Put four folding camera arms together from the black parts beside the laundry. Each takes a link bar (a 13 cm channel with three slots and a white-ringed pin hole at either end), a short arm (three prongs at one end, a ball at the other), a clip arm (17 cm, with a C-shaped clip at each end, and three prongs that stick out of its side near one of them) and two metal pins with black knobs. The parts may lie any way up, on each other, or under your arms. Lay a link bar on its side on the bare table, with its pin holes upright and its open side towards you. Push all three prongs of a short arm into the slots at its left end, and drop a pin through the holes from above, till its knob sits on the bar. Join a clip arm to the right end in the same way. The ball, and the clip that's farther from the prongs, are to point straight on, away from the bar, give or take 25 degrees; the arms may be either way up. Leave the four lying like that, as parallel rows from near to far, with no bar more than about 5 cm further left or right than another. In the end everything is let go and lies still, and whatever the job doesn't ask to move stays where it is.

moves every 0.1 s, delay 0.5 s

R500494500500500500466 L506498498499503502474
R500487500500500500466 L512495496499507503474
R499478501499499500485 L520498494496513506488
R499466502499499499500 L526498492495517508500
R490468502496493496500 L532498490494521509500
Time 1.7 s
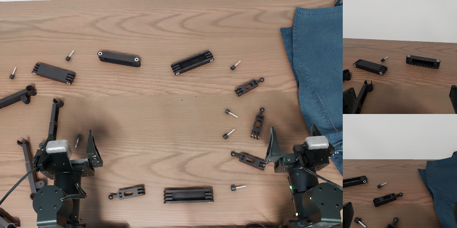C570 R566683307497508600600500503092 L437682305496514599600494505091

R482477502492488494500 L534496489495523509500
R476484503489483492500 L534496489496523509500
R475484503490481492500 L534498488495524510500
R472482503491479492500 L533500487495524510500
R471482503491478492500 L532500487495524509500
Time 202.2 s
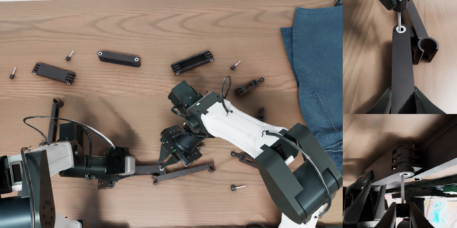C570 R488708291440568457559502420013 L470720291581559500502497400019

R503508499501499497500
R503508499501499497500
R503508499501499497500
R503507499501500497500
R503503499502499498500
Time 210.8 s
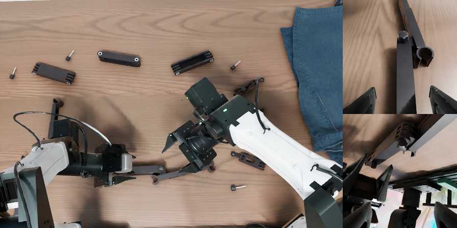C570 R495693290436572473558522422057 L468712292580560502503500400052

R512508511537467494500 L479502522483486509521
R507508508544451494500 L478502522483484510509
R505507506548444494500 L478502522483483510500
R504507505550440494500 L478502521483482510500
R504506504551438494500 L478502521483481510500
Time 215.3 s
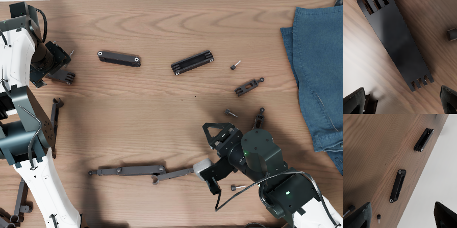C570 R519688309447555565455417533057 L411710360497599510569495572072

L487500505500487506500
L486500505500487507500
R499498501 L487500505501487507500
R499498501 L487501504501487507500
R499498501 L487500504500486507500
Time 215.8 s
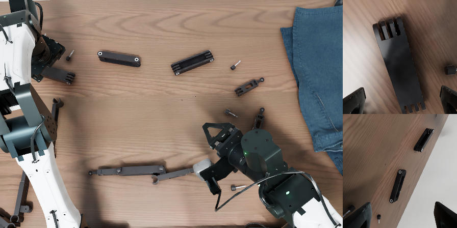C570 R519688309447555565455417533057 L407711365489599511554497584072

R500497501 L487500504500487506500
R500498501 L489501503500490506500
L492501501500494505500
L493500500500496504500
L494500500500497504500
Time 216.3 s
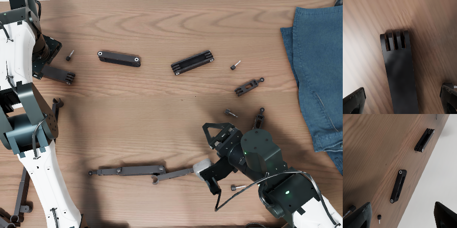C570 R519688309447555565455417534057 L404711367484598510542498591072

L495500499499497504500
L495500499499498504500
L496500500499498503500
L498500501
hold
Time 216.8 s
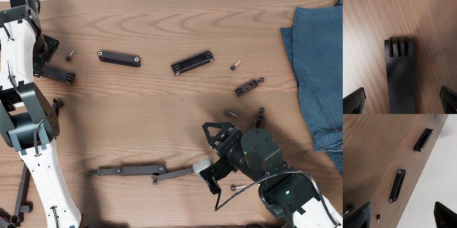C570 R519687309447555565455417533057 L403711368481598509534498594072

hold
hold
hold
hold
hold
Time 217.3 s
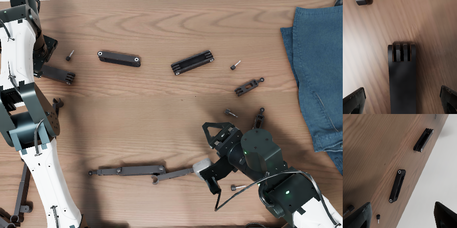C570 R519687309447555565455417533057 L401711368478597508532500595072

L499509499
L497517498499501499500
L498517496
L497518495497501499500
L496520497
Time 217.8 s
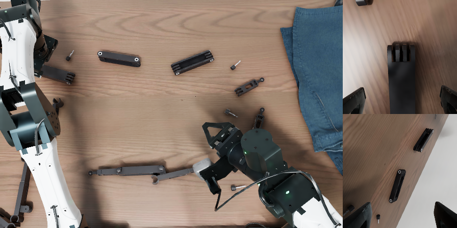C570 R519687309447555565455417533057 L401711368477597508532500595072

L496522496
L497522495
L497519494
L497516496499501499500
L496515497
L496515497
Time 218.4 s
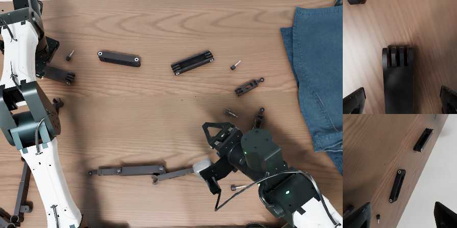C570 R519687309447555565455417533057 L401715369477597508532499595072

L496514497499501499500
L496512497
L497509495
L497508494
L497507494
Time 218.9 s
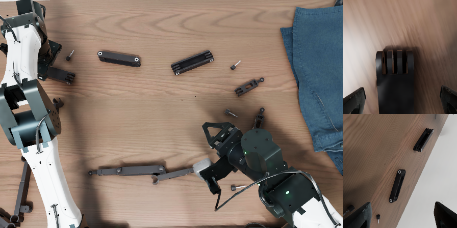C570 R519687309447555565455417533057 L401720370477597509532499595072

L497507494498501499493
L497507495498501499493
L496505496499501499486
L497503497500500499486
L498502498500500499486
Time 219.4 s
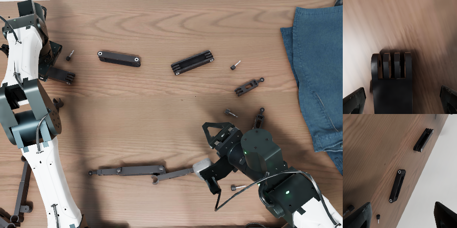C570 R519687309447555565455417533057 L401722371477597509532499595072

L498501496499500500486
L499501495498500500486
L499501496499500500486
L499501496499500500486
L500501496499500500486
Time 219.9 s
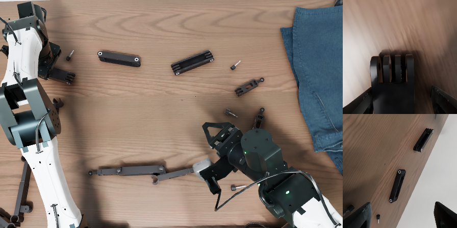C570 R519687309447555565455417533057 L400723370477597509533499594052

L500501497499499500493
L500501498499499500493
L499501499499499500493
R492508509 L499492502501499500490
R483516519 L498483504502499501490
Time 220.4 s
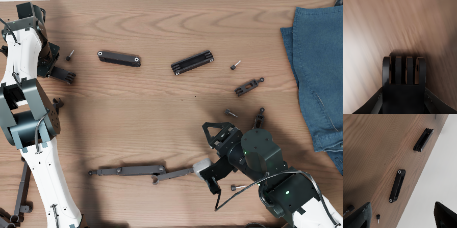C570 R519687309447555565455417533057 L400723370477597510533498594033

R487517514 L499472508504500501490
R494512504 L500461514507500502490
R497498501 L508453511508501502490
R497497500 L516449504507502501490
R497497500 L518450500506502500490
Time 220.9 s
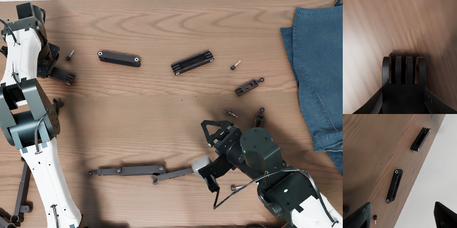C570 R517688311447553566456416532057 L400723369478597508533500594033

R497497500 L527449501508502499490
R498497501 L538454501509502497490
R499498501 L545460499509502495490
L548464498509501494490
L549467497509500493490
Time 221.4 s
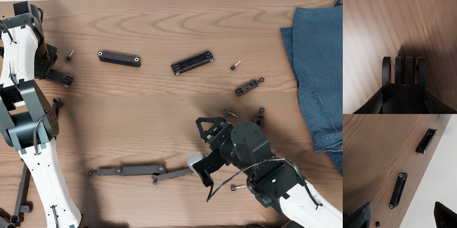C570 R515692313448556565454418534057 L401718365479598503533505594033

L547468499509499492490
L548471499508499492490
L549473497507498491490
L549475494506498491490
L550477494505498491490
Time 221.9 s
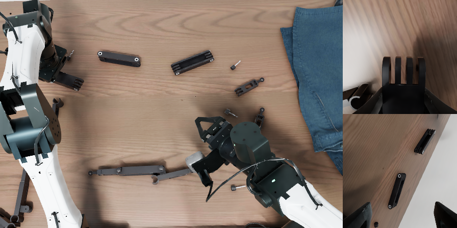C570 R515691313447555565455417533057 L413710358483599501536505593033

L551478494505498491490
L550479494504498492490
L551480492503498492490
L551480492503497492490
L550480492503497491490
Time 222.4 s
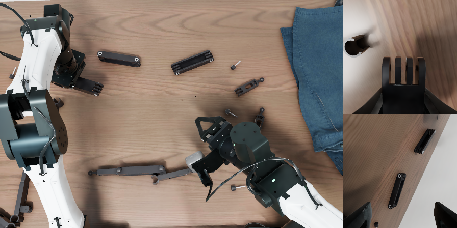C570 R515691314447555565455417533057 L428708352492600500535503594033

L551478492503497491490
L551477491502497492490
L551477491502497492490
L552478490502496492490
L552478489501496492490
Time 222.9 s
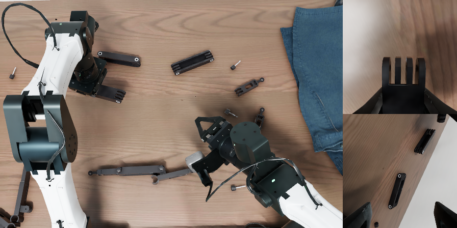C570 R515691314447555565455417533057 L444709345499600494535506594033

L551477489501496492490
L552478488500496492490
L552478488500495492490
L552478488500495493490
L553480488499495493490
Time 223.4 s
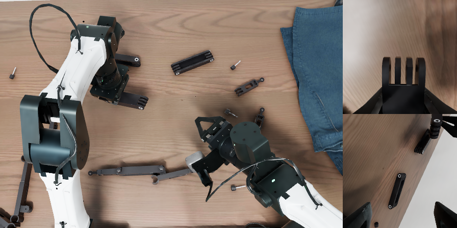C570 R515691314447555565455417533057 L460708338505599487534511593033

L554482489499495493490
L553484492499495493490
L540486497500496494490
L536490497499495494490
L533492496498494495490
